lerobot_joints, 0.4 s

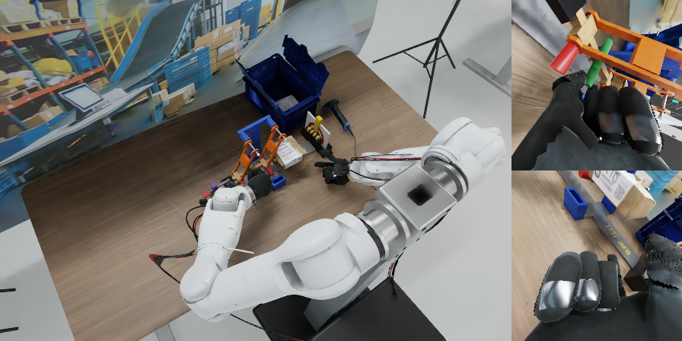R joints -91 -35 37 -118 98 -14 -53, 357 -164 75, 97 24 1, 1 -7 100, 49, tips -27 -111 194, -21 -178 194, -19 -128 102, 4 -122 105, 16 -120 95. L joints 57 -40 -21 -91 124 -8 33, 419 71 75, 57 -19 -80, -4 -98 20, 14, tips -12 120 191, -16 151 193, -21 118 118, -1 114 120, 10 115 110. Camera -109 453 1187, 43 -31 -85, -58 -81 0
{"right_j1.pos": -90.6, "right_j2.pos": -35.2, "right_j3.pos": 36.8, "right_j4.pos": -118.2, "right_j5.pos": 98.3, "right_j6.pos": -14.4, "right_j7.pos": -53.4, "right_grip.pos": 53, "right_thumb_x.pos": -27.0, "right_thumb_y.pos": -110.8, "right_thumb_z.pos": 193.6, "right_index_x.pos": -20.6, "right_index_y.pos": -178.0, "right_index_z.pos": 194.4, "right_middle_x.pos": -18.9, "right_middle_y.pos": -127.6, "right_middle_z.pos": 102.1, "right_ring_x.pos": 4.1, "right_ring_y.pos": -121.5, "right_ring_z.pos": 104.9, "right_little_x.pos": 16.3, "right_little_y.pos": -120.1, "right_little_z.pos": 94.8, "left_j1.pos": 56.8, "left_j2.pos": -39.8, "left_j3.pos": -20.6, "left_j4.pos": -90.7, "left_j5.pos": 124.3, "left_j6.pos": -7.6, "left_j7.pos": 33.3, "left_grip.pos": 15, "left_thumb_x.pos": -12.1, "left_thumb_y.pos": 120.3, "left_thumb_z.pos": 191.5, "left_index_x.pos": -15.8, "left_index_y.pos": 150.7, "left_index_z.pos": 193.3, "left_middle_x.pos": -20.7, "left_middle_y.pos": 118.3, "left_middle_z.pos": 118.5, "left_ring_x.pos": -1.5, "left_ring_y.pos": 113.7, "left_ring_z.pos": 120.0, "left_little_x.pos": 9.8, "left_little_y.pos": 114.9, "left_little_z.pos": 110.1}

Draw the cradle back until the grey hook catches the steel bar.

{"right_j1.pos": -90.6, "right_j2.pos": -35.2, "right_j3.pos": 36.8, "right_j4.pos": -118.2, "right_j5.pos": 98.3, "right_j6.pos": -14.4, "right_j7.pos": -53.4, "right_grip.pos": 55, "right_thumb_x.pos": -26.4, "right_thumb_y.pos": -111.0, "right_thumb_z.pos": 193.5, "right_index_x.pos": -20.2, "right_index_y.pos": -177.4, "right_index_z.pos": 194.3, "right_middle_x.pos": -18.9, "right_middle_y.pos": -127.6, "right_middle_z.pos": 102.1, "right_ring_x.pos": 4.1, "right_ring_y.pos": -121.5, "right_ring_z.pos": 104.8, "right_little_x.pos": 16.3, "right_little_y.pos": -120.1, "right_little_z.pos": 94.8, "left_j1.pos": 56.9, "left_j2.pos": -39.8, "left_j3.pos": -20.6, "left_j4.pos": -90.6, "left_j5.pos": 124.3, "left_j6.pos": -7.4, "left_j7.pos": 33.6, "left_grip.pos": 26, "left_thumb_x.pos": -15.2, "left_thumb_y.pos": 117.4, "left_thumb_z.pos": 192.7, "left_index_x.pos": -17.5, "left_index_y.pos": 153.7, "left_index_z.pos": 194.9, "left_middle_x.pos": -20.7, "left_middle_y.pos": 118.3, "left_middle_z.pos": 118.5, "left_ring_x.pos": -1.4, "left_ring_y.pos": 113.7, "left_ring_z.pos": 120.1, "left_little_x.pos": 9.8, "left_little_y.pos": 114.9, "left_little_z.pos": 110.3}
